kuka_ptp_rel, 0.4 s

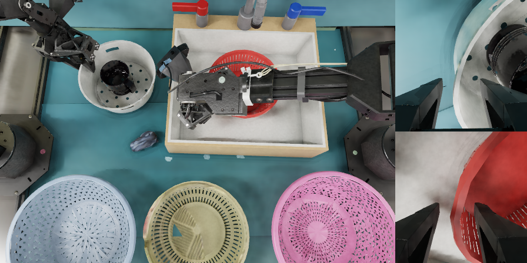R joints -8 32 -10 -17 84 46, 119 -45 67, 26 -29 -92, 59 -71 39, 31. L joints 62 -4 44 -19 48 -2, 224 290 62, -6 -24 -97, -23 -94 25, 33. Camera -129 3 677, 28 0 -96, 0 -100 0

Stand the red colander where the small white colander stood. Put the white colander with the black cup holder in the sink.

R: PTP_REL {A1 -0.02, A2 0.09, A3 -0.21, A4 -0.06, A5 0.15, A6 0.25}
R: GRIP(0.4)
L: PTP_REL {A1 0.01, A2 -0.13, A3 0.07, A4 -0.24, A5 -0.11, A6 0.08}
L: GRIP(0.0)
